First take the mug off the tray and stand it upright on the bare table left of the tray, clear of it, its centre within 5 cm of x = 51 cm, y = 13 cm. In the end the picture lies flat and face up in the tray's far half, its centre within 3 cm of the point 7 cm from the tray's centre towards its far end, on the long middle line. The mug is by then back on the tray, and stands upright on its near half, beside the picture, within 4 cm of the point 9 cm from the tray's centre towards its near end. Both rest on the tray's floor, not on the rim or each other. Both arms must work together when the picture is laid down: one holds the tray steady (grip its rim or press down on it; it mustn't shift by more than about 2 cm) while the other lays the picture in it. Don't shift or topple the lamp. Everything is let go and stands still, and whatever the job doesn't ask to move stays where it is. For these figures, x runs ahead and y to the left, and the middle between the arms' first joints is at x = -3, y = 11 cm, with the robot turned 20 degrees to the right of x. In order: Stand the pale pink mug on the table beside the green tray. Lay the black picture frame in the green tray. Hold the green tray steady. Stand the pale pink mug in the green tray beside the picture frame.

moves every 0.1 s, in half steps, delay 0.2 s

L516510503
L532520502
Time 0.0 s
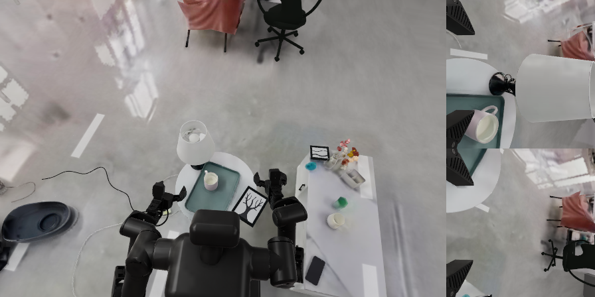C559 R560804392495558581600498508108e570798271 L438807374516557581598503479108e409794247

L552534503
L562542503e491500508
L563540502e488500511
L563540502497502497500
L565540506
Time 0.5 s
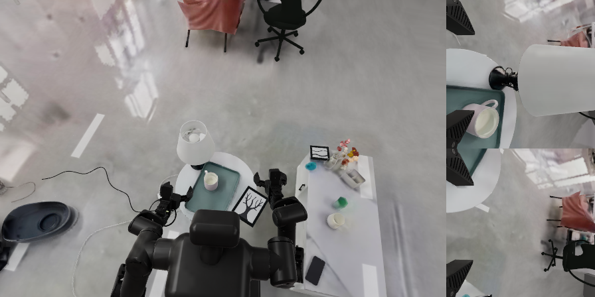C559 R560804392495558581600498508108e570798271 L447812375515557581598503480108e409794248

L565538506
L566538504e504510521
L567540506e504510524
L562540503498502499500
L556536504
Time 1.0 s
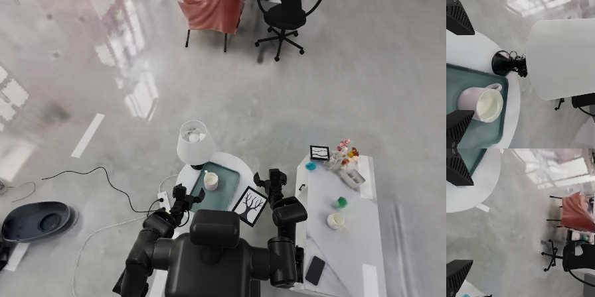C559 R560804392495558581600498508108e570798271 L461822377515557581598502480108e411796252

L550530505
L543526504500500497500
L534520502e499506520
L526516503e492504522
L516510503
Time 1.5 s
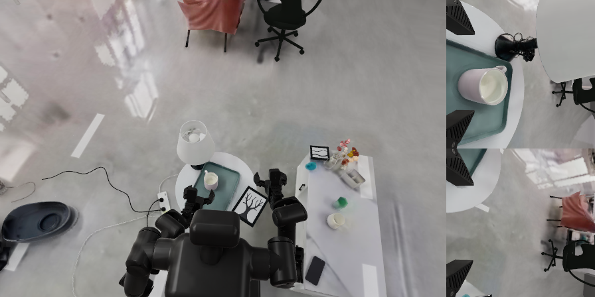C559 R560804392495558581600498508108e570798271 L473829378516557581598501480108e415799255

L514508501
L514510501
L516510503
L514508501e493502518
L514506501e489502520
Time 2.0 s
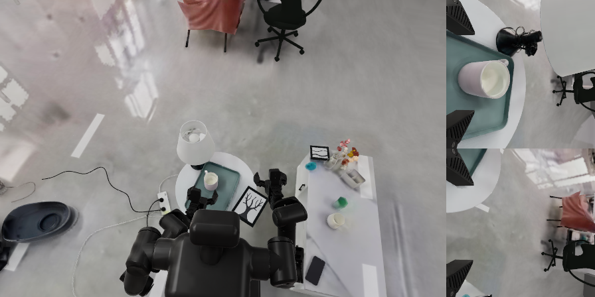C559 R560804392495558581600498508108e570798271 L477832379516557580598501480108e414799258

L513508503
L510506500
L503502500
hold
hold
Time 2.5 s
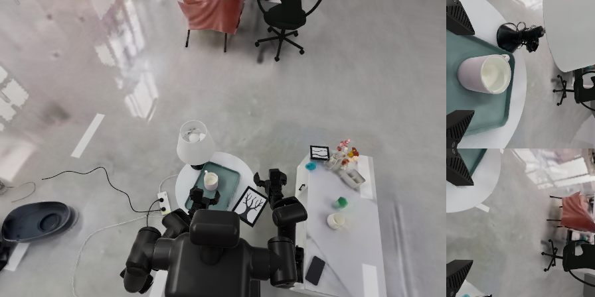C559 R560804392495558581600498508108e570798271 L480834379516557580598501480108e414800261

L504510514
L509522528
L515534545
L515538551
L510526536e502506542
L507522529e494504539
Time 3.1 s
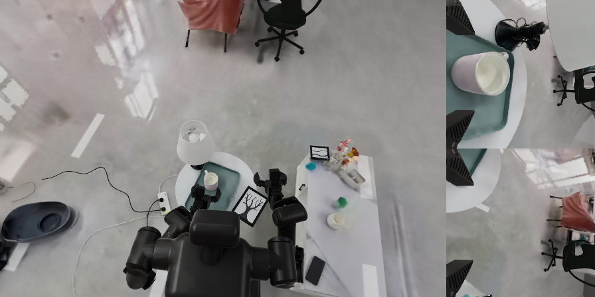C559 R560804392495558581600498508108e570798271 L481838385516557580598501480108e416801265

L506522531
L506522531
L507516523
L506510518
L504508514e493498525
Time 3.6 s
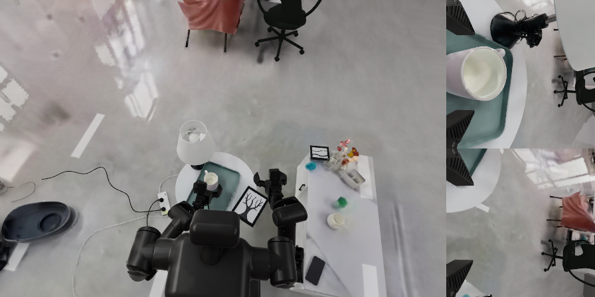C559 R560804392495558581600498508108e570798271 L483844393516557580598501480108e417802273

L506508512e489498527
L502510514
L504510511
L503510513
L505506509
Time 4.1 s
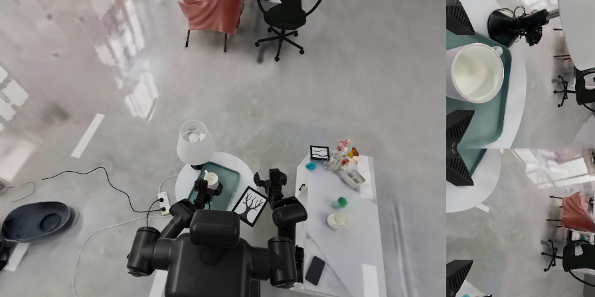C559 R560804392495558581600498508108e570798271 L484846396516557581598501480108e416802278

L503502505500500500460e492498517
L504498501500500500460e487496516
L500500500500500500460
L502500501500500500470
L500500500500500500482
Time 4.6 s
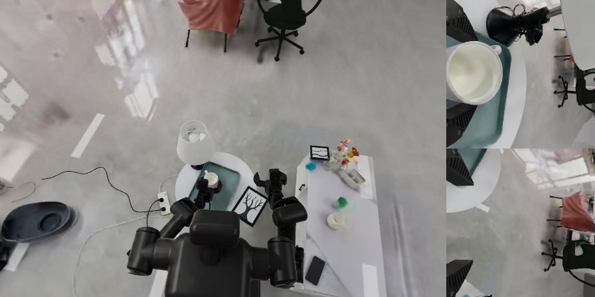C559 R560804392495558581600498508108e570798271 L484847398516557580598501480087e416802280

L500502500500500500482
L500502500500500500482
hold
hold
hold
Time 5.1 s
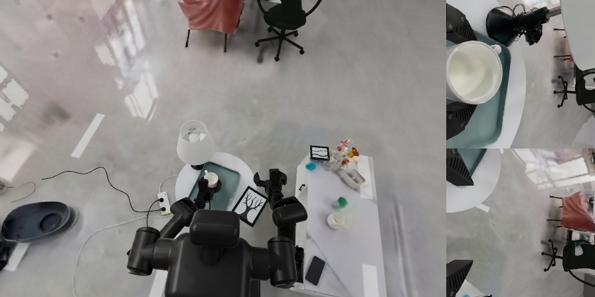C559 R560804392495558581600498508108e571798270 L484847398516557581598500480081e415802280

R501504496503496497500 L500494500
R502508491505492494500 L500488500
R505520478507484485493 L498472499
R504528470509478479493 L496458502
R506538461509474476490 L484450507
R504542457510472478493e590424411 L472454509
R508546455510472475492e580420420 L452466512
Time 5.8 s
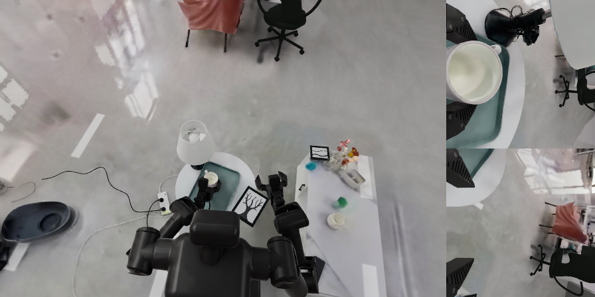C559 R561806390490551585597487519102e583791258 L484843397516558580598501480081e414802281

R508550452509472473494 L439476512e456486498
R505546455509474476492 L427486513
R508544458510476478494 L425488514
R510530472504484485500 L451490510
R510532472504484485495 L450492508
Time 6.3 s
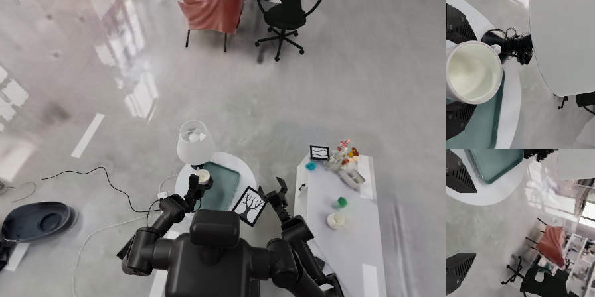C559 R561813381479543588585463538091e599775242 L470839399516558580598501480081e405799280

R507522472513478480500 L444492509
R509530473507484485500 L447492511
R509530473504484485494 L448492510
R507524472511478480495 L441496509
R509524476507484485500 L448496510
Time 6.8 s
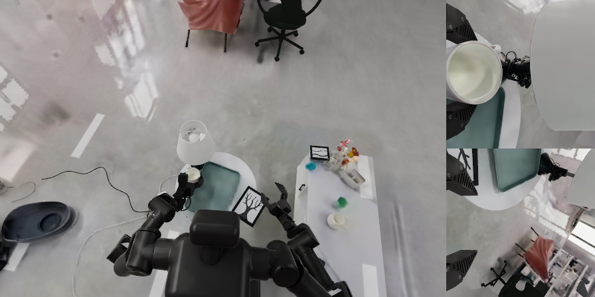C559 R563818375471540587572449547085e604767238 L458839401516558580598501480081e397795278

R510528475507484485495 L460502509
R507524472513478480500 L462508505
R513536464512474476493 L458520507
R509536463512474476494 L475526506
R510534465513474474492 L490528502
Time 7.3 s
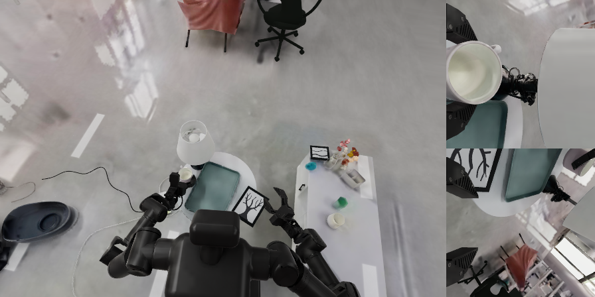C559 R564823368461536585553434552078e608762239 L446841402516558580598501480081e392792276

R509536463513472477495 L497528500
R510534465513472477493 L504518501
R512534466513474477495 L503510503
R509530466514474476492 L503500503
R509532466514474476494
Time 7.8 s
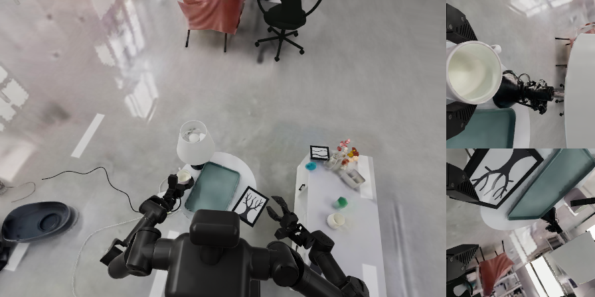C559 R565831359449535578524418552068e612759244 L444848402515558580598501480081e392792276

R507534469513474477495
R504538470515474478500
R494548472521476481500
R490556477521478484500
R488540486512486492500
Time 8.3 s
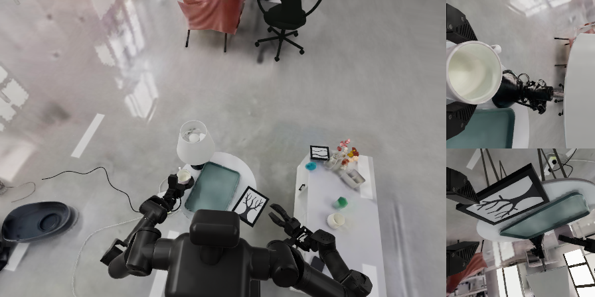C559 R566840351439536570495409542061e614759249 L444848402516557580598501480081e393792276

R491530492511492496500
R491530492512492494500
R489534491509492495500
R493524497508494496500
R494520498507496498500
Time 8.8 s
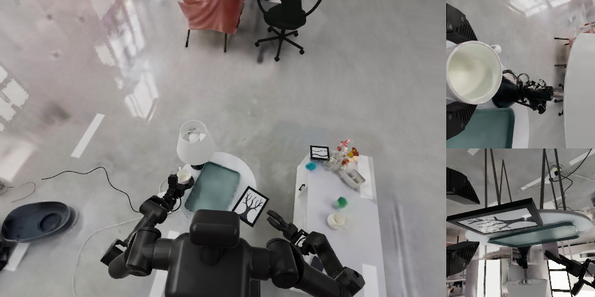C559 R564850346433532567483406529061e612766253 L444848403516557580598501480081e393792276

R497514497507498498500
R496512499504498498500
R495514496504496498500
R495514496505496497500
R497516497505496497500
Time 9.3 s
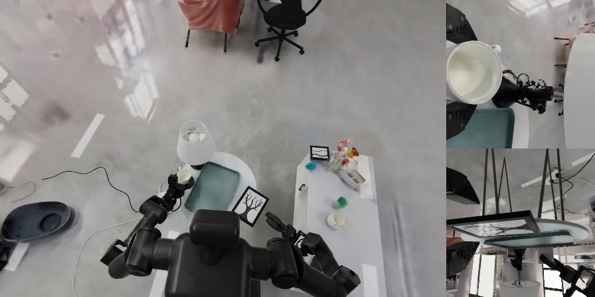C559 R563854345431530566480405523061e610769255 L444848402516557580598501480081e393792276

R496508499
hold
hold
hold
hold
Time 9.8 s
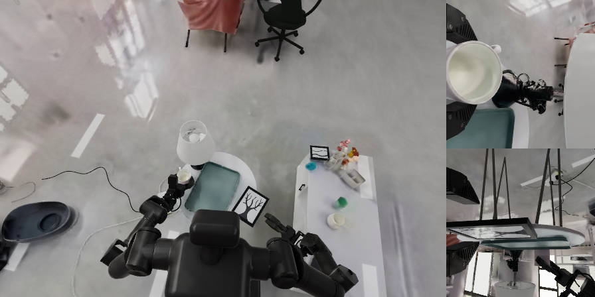C559 R562856345430530565478405520061e608772256 L444848402516557580598501480081e393792276

R495502506503500505500 L500500500500500500528
R490504510508500509500 L500500500500500500528
R481510518513500516493 L500498497500500500525
R474512523519500521493 L499498494500500500514
R468512530518500519487 L495486478
R467510535513500516490 L487474462
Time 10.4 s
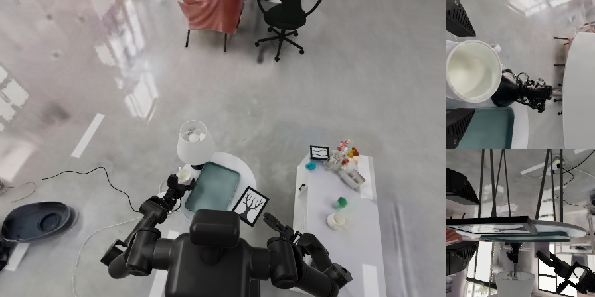C559 R559857347428518567486402512058e604777260 L445848402516557581598500480106e392792275

R470504537511500512487 L486466447499500502493
R471504533508502509491 L486462440499500502493
R478502524506502505495 L489470453499502502494
R483502517 L500482449495508503473
R487502516503500503500 L509486438492514504475
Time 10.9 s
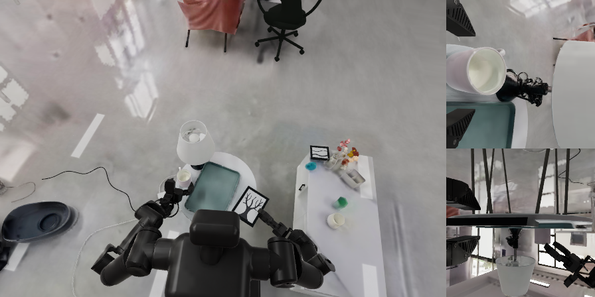C559 R552858354427502568498400502042e594787270 L443840392516557581598500480104e386787267

R491500508503500503495 L527498435489524507460
R496500502500500500495 L539512439487530507468
L527510463491520505479e485486506
R503500500500500500463 L529512461491520505468e488490508
R504500501500500500464 L539516452487526507474
